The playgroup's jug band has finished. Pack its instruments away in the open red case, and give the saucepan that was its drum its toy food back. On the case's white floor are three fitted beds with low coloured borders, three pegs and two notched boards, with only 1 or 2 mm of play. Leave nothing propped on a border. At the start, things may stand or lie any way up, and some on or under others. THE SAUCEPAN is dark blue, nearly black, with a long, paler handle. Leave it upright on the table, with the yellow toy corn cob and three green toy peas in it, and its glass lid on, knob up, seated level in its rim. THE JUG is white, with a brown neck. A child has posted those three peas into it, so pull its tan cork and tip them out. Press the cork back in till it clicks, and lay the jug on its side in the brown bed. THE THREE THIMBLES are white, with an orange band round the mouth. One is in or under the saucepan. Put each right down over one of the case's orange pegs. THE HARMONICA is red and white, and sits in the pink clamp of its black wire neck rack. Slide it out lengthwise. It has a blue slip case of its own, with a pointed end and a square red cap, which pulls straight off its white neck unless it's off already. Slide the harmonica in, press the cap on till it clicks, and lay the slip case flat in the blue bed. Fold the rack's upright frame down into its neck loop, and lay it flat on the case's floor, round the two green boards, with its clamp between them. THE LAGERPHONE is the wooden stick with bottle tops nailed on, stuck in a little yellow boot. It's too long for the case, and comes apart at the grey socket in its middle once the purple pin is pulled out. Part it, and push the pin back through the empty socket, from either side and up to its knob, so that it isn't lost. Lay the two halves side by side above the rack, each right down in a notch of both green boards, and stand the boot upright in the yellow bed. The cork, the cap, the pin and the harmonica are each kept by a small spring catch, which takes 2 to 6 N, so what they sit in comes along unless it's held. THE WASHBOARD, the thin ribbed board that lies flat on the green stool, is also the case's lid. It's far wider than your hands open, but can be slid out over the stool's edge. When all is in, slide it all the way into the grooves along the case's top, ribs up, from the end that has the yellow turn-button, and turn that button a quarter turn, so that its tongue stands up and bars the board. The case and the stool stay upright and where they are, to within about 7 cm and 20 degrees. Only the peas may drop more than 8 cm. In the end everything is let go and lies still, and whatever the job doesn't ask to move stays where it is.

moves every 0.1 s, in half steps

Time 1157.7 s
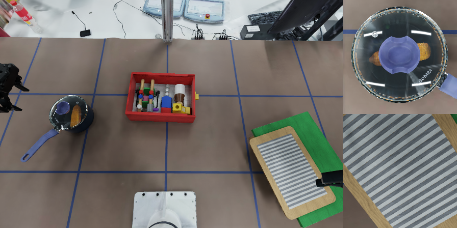C569 R624634243488598483594506468087 L363641318500600500501500400076

R444404437481550493500
R459428454487538494500
R474454470491524495500
R485474482493514497500
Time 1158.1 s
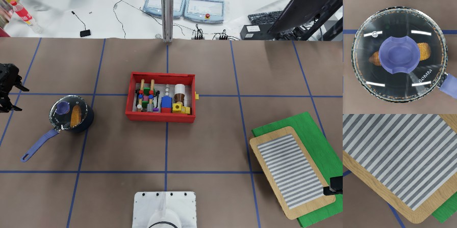C569 R619624237487597479588501452087 L363641318500600500501500400076

R492486491498508498500
R495494495
R497498496
hold
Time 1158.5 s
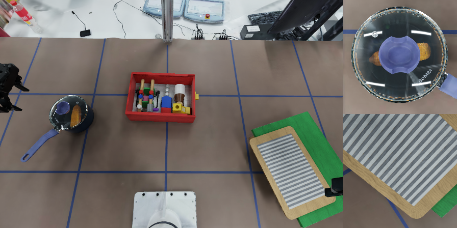C569 R618623237487597478586500450087 L363641318500600500501500400076

hold
hold
hold
hold
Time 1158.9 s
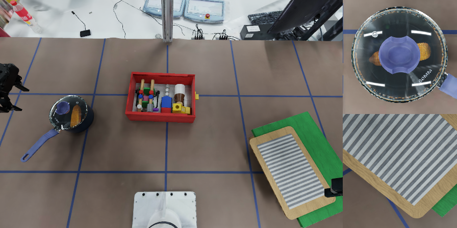C569 R618623236487597478586500449087 L363641318500600500501500400076

hold
hold
R500500502498500500460
R500500502498500500460
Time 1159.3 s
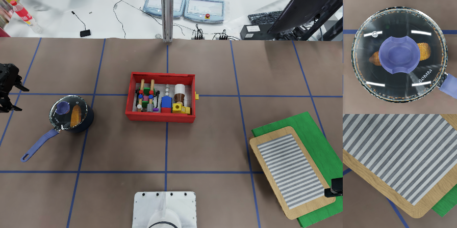C569 R618623236487597478586500449087 L363641318500600500501500400076

R500500502500500500460
hold
R500500500500500500460
R500500500500500500469
